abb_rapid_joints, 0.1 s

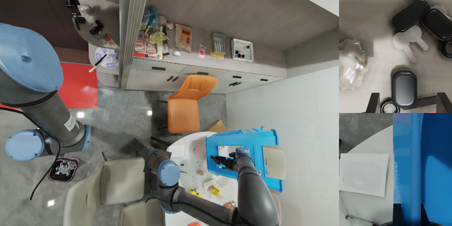R joints -155 -114 -110 -69 104 -87, 125 -740 5, 7 45 -89, 32 -86 -41, 14. L joints -67 -116 -88 -65 80 87, 667 391 125, 7 -15 -99, -91 -42 0, 50. Camera 175 28 878, 18 -33 -93, 28 -89 37
T_ROB_R: MoveAbsJ [-155.4,-114.0,-109.7,-69.4,104.5,-86.8], vmax, fine, tool0;
T_ROB_R: g_MoveTo 13.5;
T_ROB_L: MoveAbsJ [-67.4,-116.5,-87.7,-65.3,80.3,86.6], vmax, fine, tool0;
T_ROB_L: g_MoveTo 49.6;

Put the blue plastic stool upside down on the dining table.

T_ROB_R: MoveAbsJ [-155.2,-112.4,-114.2,-63.2,104.3,-86.4], vmax, fine, tool0;
T_ROB_R: g_MoveTo 0.0;
T_ROB_L: g_MoveTo 50.1;
